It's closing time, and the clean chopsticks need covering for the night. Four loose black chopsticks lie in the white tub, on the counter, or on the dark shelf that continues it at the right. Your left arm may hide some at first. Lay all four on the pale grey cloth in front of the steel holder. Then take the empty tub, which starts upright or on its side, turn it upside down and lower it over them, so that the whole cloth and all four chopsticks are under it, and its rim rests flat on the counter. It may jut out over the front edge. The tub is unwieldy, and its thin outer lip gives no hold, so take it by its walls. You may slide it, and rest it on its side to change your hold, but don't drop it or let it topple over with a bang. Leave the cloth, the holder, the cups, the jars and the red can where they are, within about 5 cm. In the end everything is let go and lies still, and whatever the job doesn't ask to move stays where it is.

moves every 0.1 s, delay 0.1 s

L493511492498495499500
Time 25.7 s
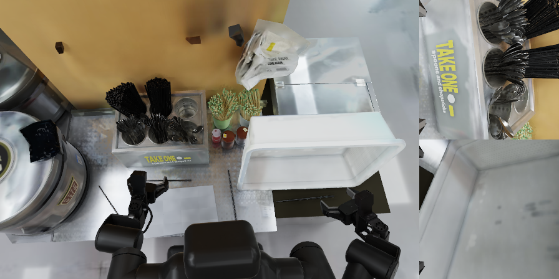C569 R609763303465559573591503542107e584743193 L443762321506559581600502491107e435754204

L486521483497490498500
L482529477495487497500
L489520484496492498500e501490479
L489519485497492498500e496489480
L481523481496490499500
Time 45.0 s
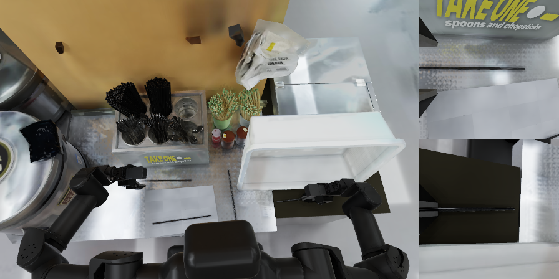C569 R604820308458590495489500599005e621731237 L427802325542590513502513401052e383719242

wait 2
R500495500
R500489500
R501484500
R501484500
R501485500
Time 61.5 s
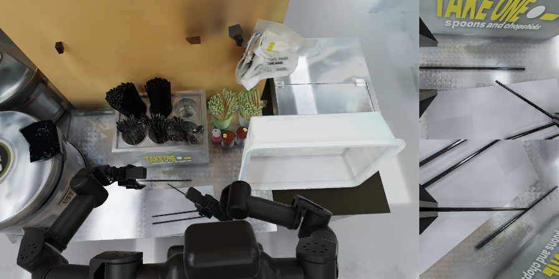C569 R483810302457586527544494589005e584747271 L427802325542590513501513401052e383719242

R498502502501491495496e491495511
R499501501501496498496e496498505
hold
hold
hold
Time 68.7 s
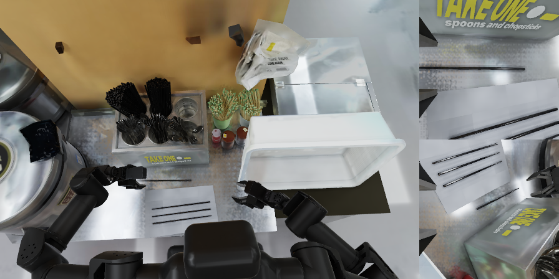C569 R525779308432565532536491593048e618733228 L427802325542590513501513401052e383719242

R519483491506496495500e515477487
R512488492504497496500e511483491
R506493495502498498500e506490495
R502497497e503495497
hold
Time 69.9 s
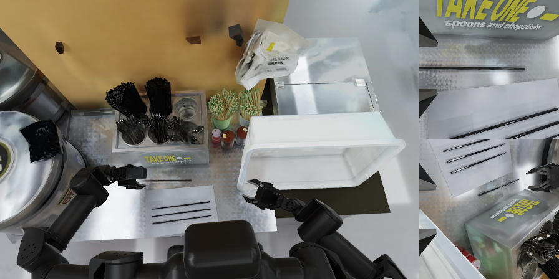C569 R535767310436560547539473588048e622724217 L427802325542590513501513401052e383719242

R566450538528530505500e479491438
R587450523528532500500e476481433
R594450506527530495500e474471435
R588455491522526491500e475466444
R569464484516519490500e479468458
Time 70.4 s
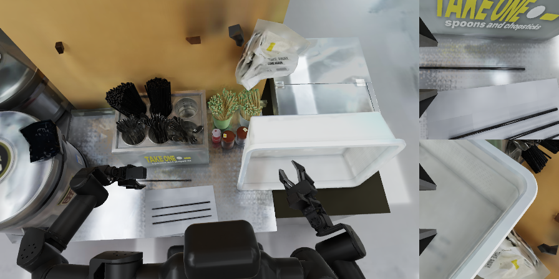C569 R576738322476518595572437530048e610717189 L427802325542590513501513401052e383719242

R541477486509511492500e486477474
R517493493503505496500e494490489
R504498498
hold
hold
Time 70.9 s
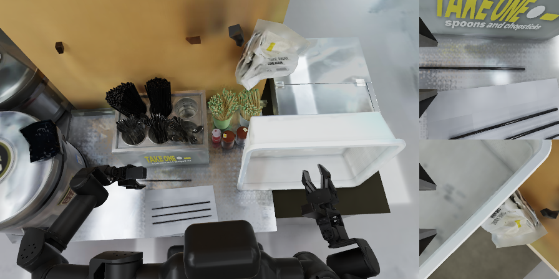C569 R586732318487512598569430518048e606709180 L427802325542590513501513401052e383719242

hold
R503500501500499497500e503497501
R509498504501494490500e512490506
R518496508503488480500e524482514
R525493511504484473500e531475521
R526489513504482470500e534472527
R524485515504481469500e532471530
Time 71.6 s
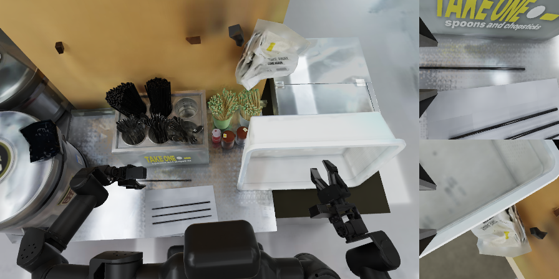C569 R593728321469515594536410526048e616702187 L427802325542590513501513401052e383719242

R521485514504482472500e528475531
R516486512503485478500e521480527
R511491508501491486500e512488518
R506496504500497494500e505495508
R502500502
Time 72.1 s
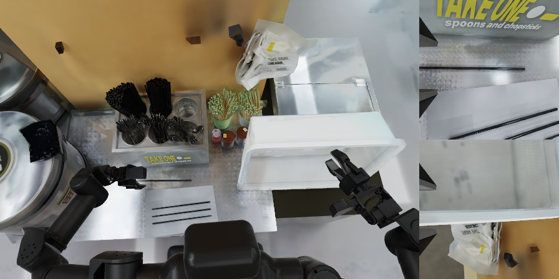C569 R599723326456524586500404527048e626693197 L427802325542590513501513401052e383719242

R501501501
hold
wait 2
L511510502500500500490
L522520504499500500490
L530524504498500499493
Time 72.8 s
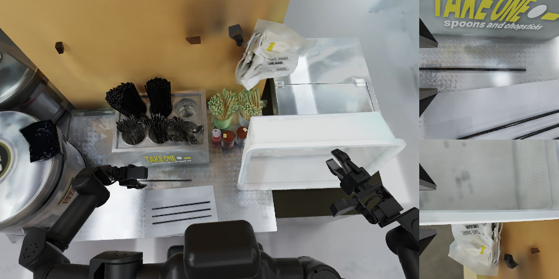C569 R599723326456525586499404527048e626693197 L430805326542590512502513401045e385722243

L529523505498500500487
L528524505498501500489
L522518503499501499492
L515515503
L512516503
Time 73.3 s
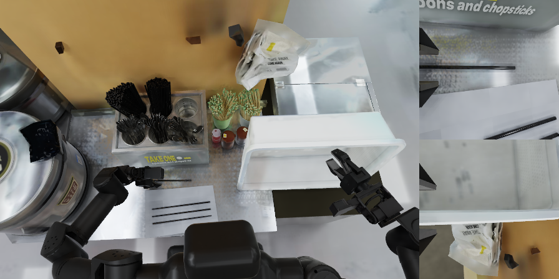C569 R599723326456525586499404527048e626693197 L442815328542590510501511401033e393732247

L512516502
L509514501
L504507501499500500467
L502502500499500500467
L501500501500500500479
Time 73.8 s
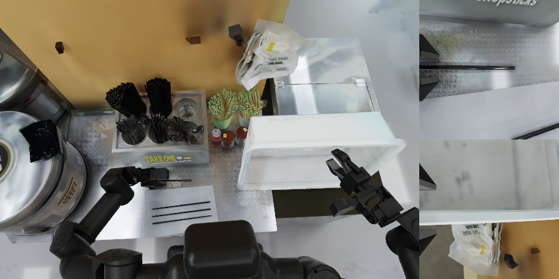C569 R599723326456525586499404527048e626693197 L445820328542590510501510401013e395735249

hold
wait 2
L505480493
L508459486
L506468490
L502489496
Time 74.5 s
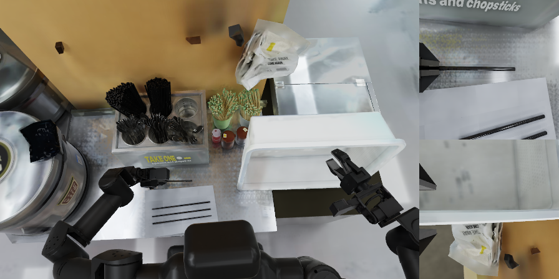C569 R599723326456525586499404527048e626693197 L447810326542590510501511401005e392731246

L500501498
hold
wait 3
L511501489498498500496
L523503480496496500496
L526503479496497499496
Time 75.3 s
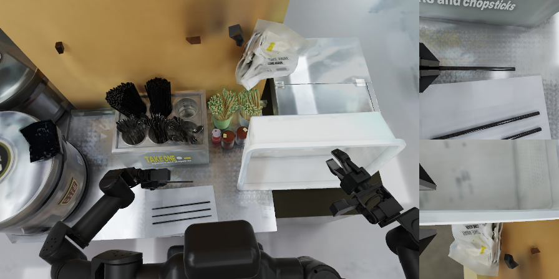C569 R599723326456525586499404527048e626693197 L449810323541591509504509400005e391731245

L526505479497497499496
L527507477496496499496
L521506482497498499496
L519507484497498499496
L520509482497496500496
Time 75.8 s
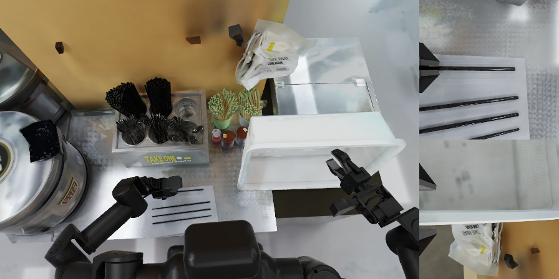C569 R599723326456525586499404527048e626693197 L460813313542591507511502401005e394735242

L520515483497498499496
L512519489
L503513496499500500519
L501505497499500500519
L500501499500500500516
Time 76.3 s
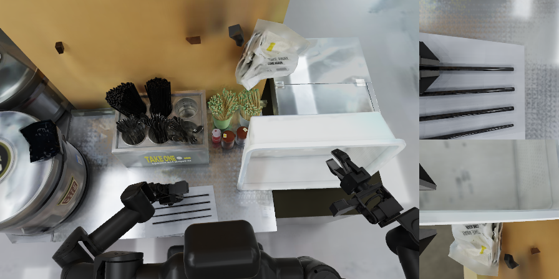C569 R599723326456525586499404527048e626693197 L465819308542590505513499401018e397738241

L500500499500500500505
hold
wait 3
L500475500
L500450500
L501461504
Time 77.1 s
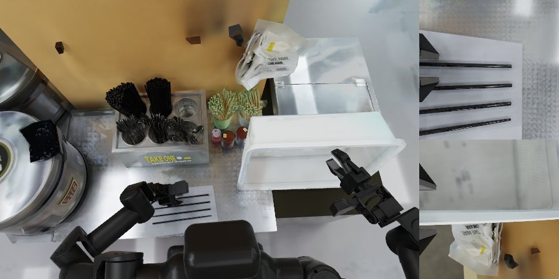C569 R599723326456525586499404527048e626693197 L465813307542591503513498401023e396737241

L500486505
hold
hold
R499501506501500500517
R499502511501499500517
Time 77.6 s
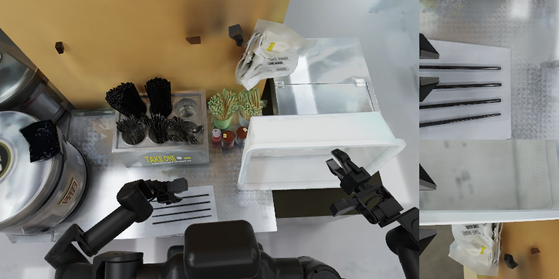C569 R599723327456524586499404527053e627693198 L466807308542590505513499401023e394735241

R498503514501499500511
R499503514
R498503512
R499503511
R499503509
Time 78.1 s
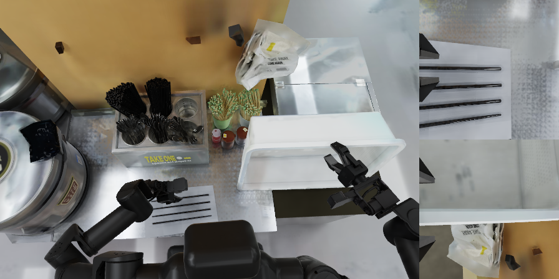C569 R599724333455524586499403526063e630693204 L465807308542590505513499401023e394735241

R499502509501500501493
R499502508501500501493
R500502507500500500494
R500502507
R500502506
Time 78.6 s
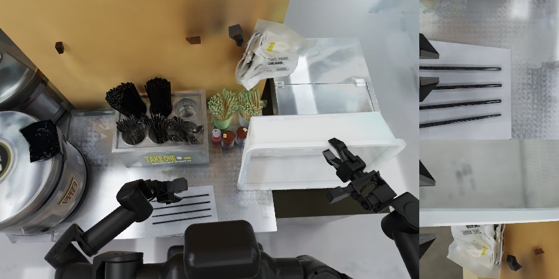C569 R599725337455523586499403525057e632693208 L465807308542590505513499401023e394735242

R499502505
R500501505
R499501505
R500501505
R500501504
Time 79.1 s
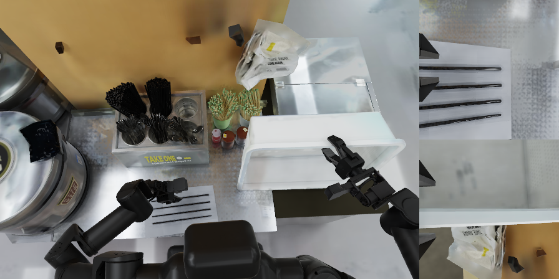C569 R599726339455523586499403526056e633693211 L465807308542590505513499401023e394735242

R500501504
R500501504
R499500504
R500501504
R500501504
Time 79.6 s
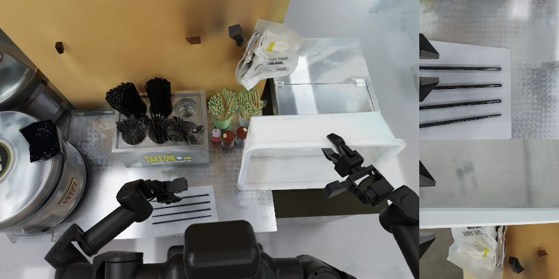C569 R599726341455523586499403526056e633693213 L465807308542590505513499401023e394735242

R500501504
R499501504
R500501503
R500500502501500500460
R500500501501500500460
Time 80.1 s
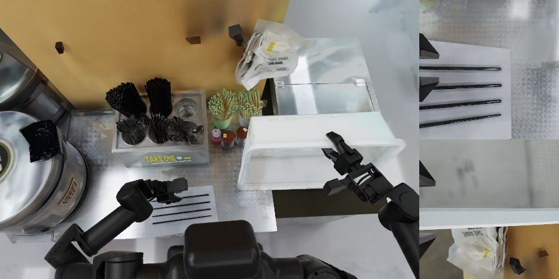C569 R599727343455523586499403525045e634693214 L465807308542590505513499401023e394735242

R500500500500500500460
R500500500500500500474
R500501500500500500487
R500502499500500500490
R500503499500500500490
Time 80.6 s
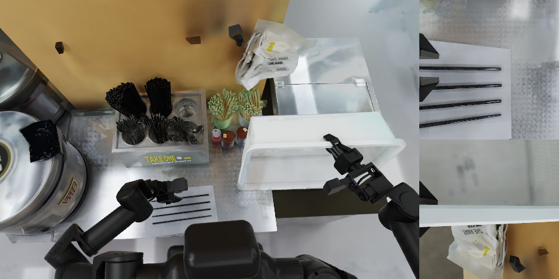C569 R599726343455522587499403524011e634693215 L465807308542590505513499401023e394735242

R500503499499500500490
R500503499
R500503499
R500503499
R500503499
R500502499
R500502499
R500502499
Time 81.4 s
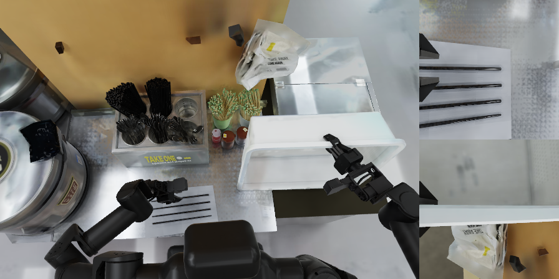C569 R599726343455522586499403525011e634693214 L465807308542590505513499401023e394735242

R500502499
R500502499
R500502499
R500502500
R500502500
R500502499
R500498496496500500490
R501493492492500500490
R501488491492500499490
R500487494495500499490
R499489493
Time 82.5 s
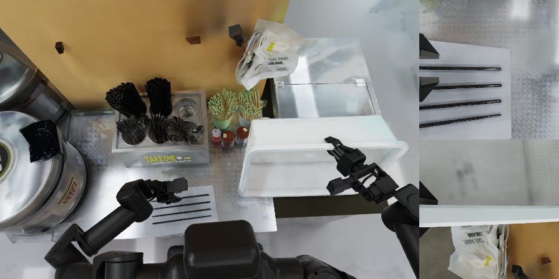C569 R599725340455534583498407537011e633692211 L465807308542590505513499401023e394735242

R500490490500500501490
R500490487
R500490487500499500490
R499490487
R499489487501500501490
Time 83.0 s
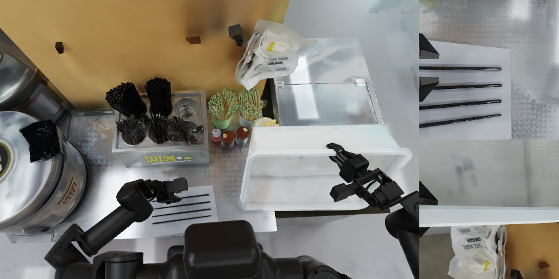C569 R600724333455537581498409541011e631692205 L465807308542590505513499401023e394735242

R499490491
R499490491
R499491489501500500490
R499492487
R499492487
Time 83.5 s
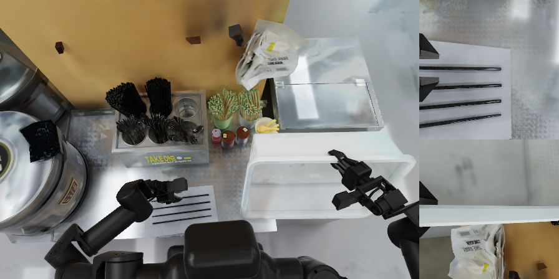C569 R600724326456539581498410543011e628692199 L465807308542590505513499401023e394735242

R499492487
R500492487
R499492488
R499492487
R499492487502499501490
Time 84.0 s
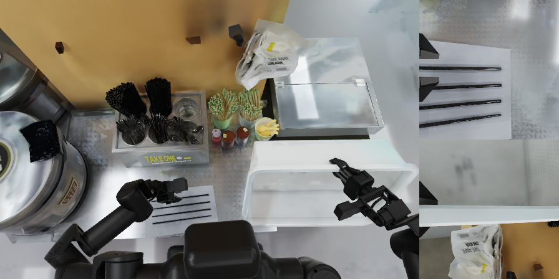C569 R600724319456539581498410543011e624691192 L465807308542590505513499401023e394735242

R499493487
R499493488
R500493487501500500490
R499493487
R499493488
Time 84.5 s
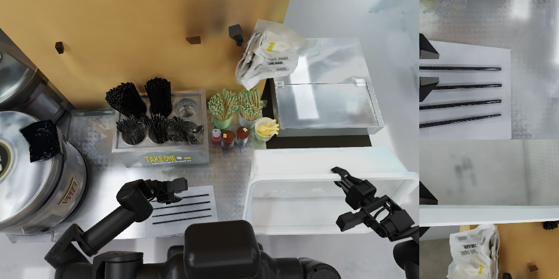C569 R600724312455540580498410544011e620690187 L465807308542590505513499401023e394735242

R498493494
R497494496500500501490
R495496494498500501490
R495498493498500500490
R495498494498499500491
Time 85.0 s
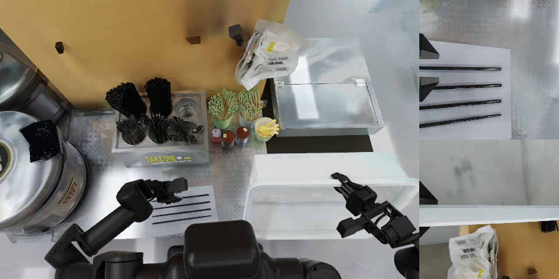C569 R599724308455542579498412547011e617689184 L465807308542590505513499401023e394735242

R496496496
R496496501499500500491
R496497505
R495497506499499500491
R495498505499499500491
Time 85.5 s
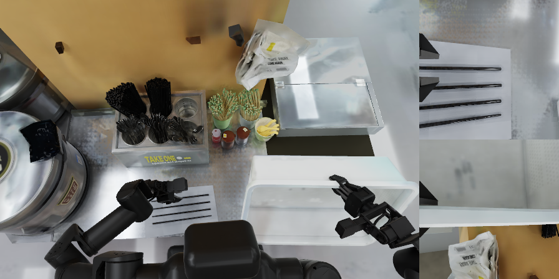C569 R598726307455547576498414551011e617687184 L465807308542590505513499401023e394735242

R495499505499499500491
R496499504499500500491
R496500504498500500491
R495500503
R495501503499499500491
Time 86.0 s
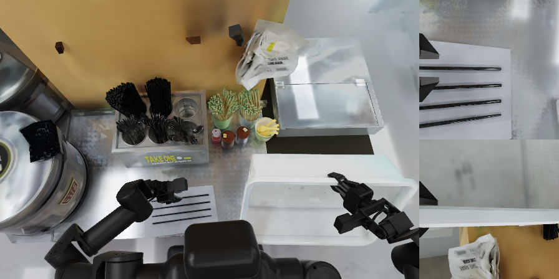C569 R597726309456549575498416554011e619686186 L465807308542590505513499401023e394735242

R495501503498499500491
R495502503
R495503502498499500491
R495503502497499500491
R495504502497498500491
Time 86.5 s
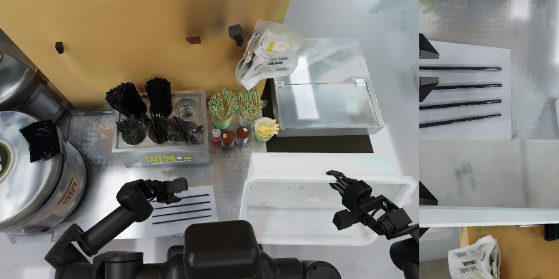C569 R597726311456551574499417556011e620686188 L465807308542590505513499401023e394735242

R494504501
R496504500498499500491
R496504499
R496504499
R496504498
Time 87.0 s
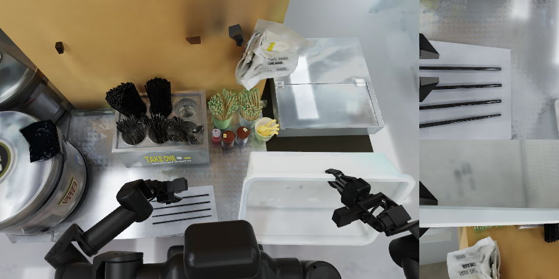C569 R596726312456552573499418557011e622685190 L465807308542590505513499401023e394735242

R497504498
R497504498
R497504498
R497504498
R497504498
R497504498
R497504498
R497504498
R497504498
R497504498
R497504504497499500491
R498504509496499500491
R498504512495499500491
R499504513496500500491
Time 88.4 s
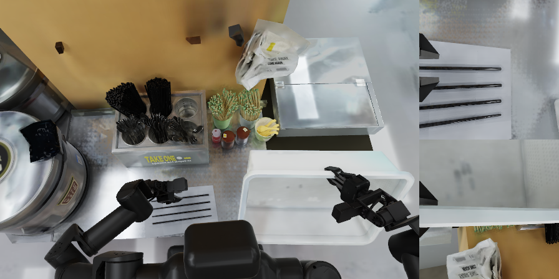C569 R596727315455554571499420560011e624685192 L465807308542590505513499401023e394735242

R499503514496500500491
R499503511497500500491
R499503512497500500491
R499504513496500500491
R498504514495500499491
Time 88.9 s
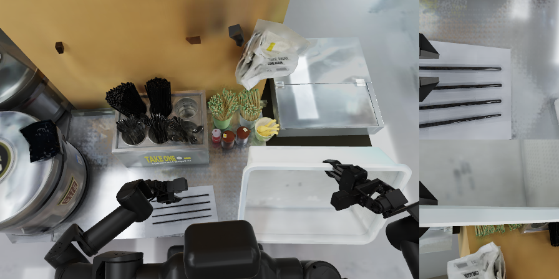C569 R596728322455559567500424565011e629685201 L465807308542590505513499401023e394735242

R498504514495500499491
R498504514496499500491
R498503513497499500491
R498503513496500500491
R498504513496500500491
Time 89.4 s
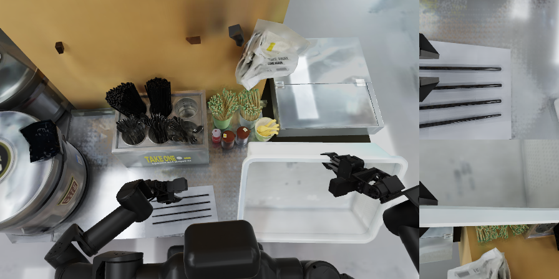C569 R596731328456564562499430571011e633684210 L465807308542590505513499401023e394735242

R497505514496499500491
R497505514496500500491
R497505514495500500491
R497504512496499500491
R497505512496499500491
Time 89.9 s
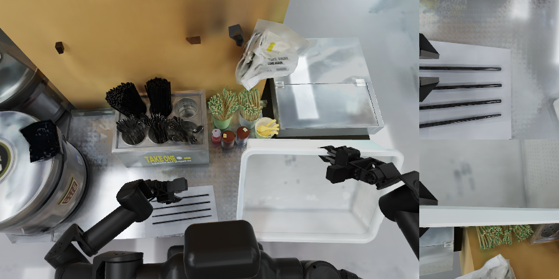C569 R595734335455569557499436577011e636684220 L465807308542590505513499401023e394735242

R497506512496500500491
R496507512495500500491
R496508512495500500491
R496508512495500500491
R497506511495500500491
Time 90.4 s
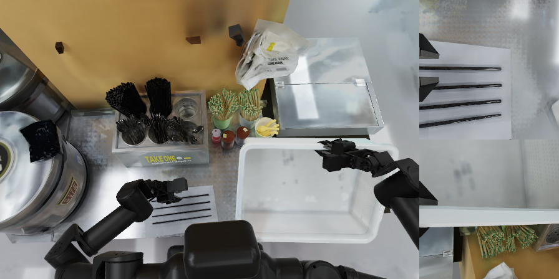C569 R594738341456574550499444583011e637684230 L465807308542590505513499401023e394735242

R497507510495499501491
R497508510495500501491
R497509511495500500491
R496510510495500500491
R495510510495500500491
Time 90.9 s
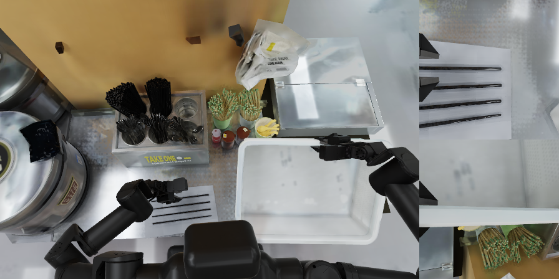C569 R593742344455578543499452588011e637685238 L465807308542590505513499401023e394735242

R496509509496500500491
R496510508495499500491
R497511508495500500491
R497512508495500500491
R497511508495500500491
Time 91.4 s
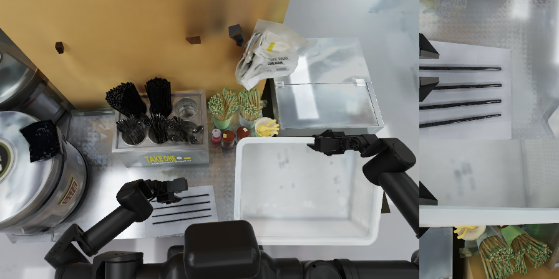C569 R592749348455583534498461592011e636685248 L465807308542590505513499401023e394735242

R496511508495500500491
R496509507495500500491
R497510506495500501491
R498511506496500501491
R498512506496500500491
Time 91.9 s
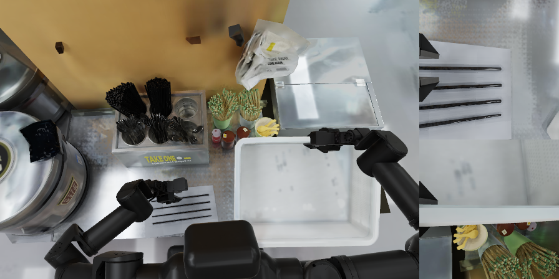C569 R591755351455585526499470595011e635686255 L465807308542590505513499401023e394735242

R496513505495500500491
R496513505495501500491
R497511505496501500491
R498511505496500500491
R498512505495500500491
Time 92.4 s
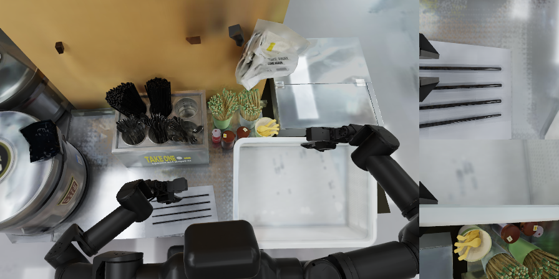C569 R590762353455588518499479598010e632688262 L465807308542590505513499401023e394735242

R498513504495501500491
R497512504496501501491
R498512505496500501491
R498511505496500500491
R498511504496501500491
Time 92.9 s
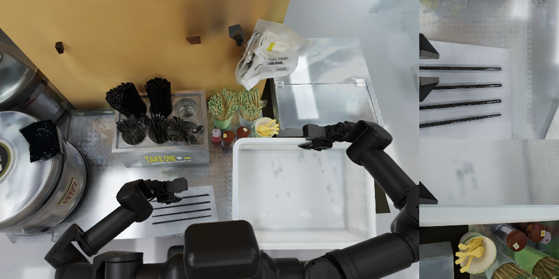C569 R590770354455589510499489599010e629690269 L465807308542590505513499401023e394735242

R498511504496501501491
R499512504496501501491
R499512504496501500491
R498512504496501500491
R498511504496501501491
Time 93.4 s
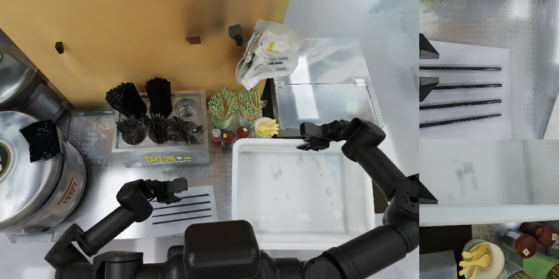C569 R590776354456590504501496600011e626692274 L465807308542590505513499401023e394735242

R499511503496501501491
R500511502496502501491
R499512501496502501491
R499512500496502501491
R499513500496502501491
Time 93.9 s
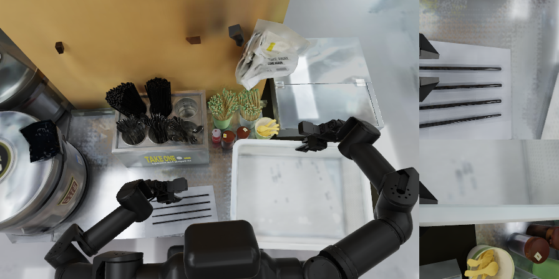C569 R591783354455589498504504600011e622695279 L465807308542590505513499401023e394735242

R499510501497501501491
R501508498498502500491
R502508495498503500491
R503508493497504501491
R502508493498504501491
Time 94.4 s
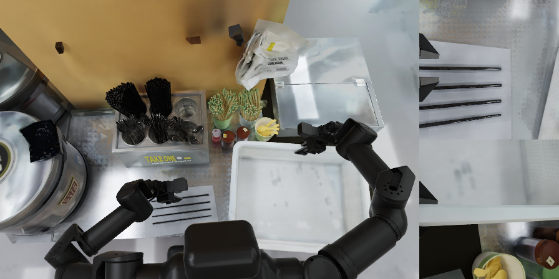C569 R592788352454589494507511599010e621698280 L465807308542590505513499401023e394735242

R503507494498503500491
R502506494498503500491
R500503497
R501501497
R501500496501502501491
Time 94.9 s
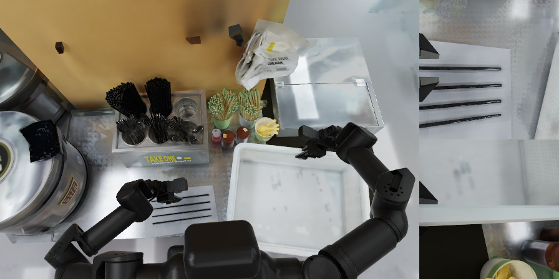C569 R593791349454588493512514598010e622698279 L465807308542590505513499401023e394735242

R502501494
R501501494500502500491
R500500496
R500500496500502500491
R501499497
